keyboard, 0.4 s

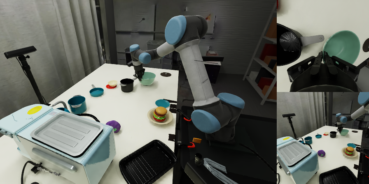R 22 528 1114, 17 97 17, 68 -25 69, 6. Camera 608, 0 51 86, 100 0 0

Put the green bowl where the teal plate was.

> d12 r33 s9 x6
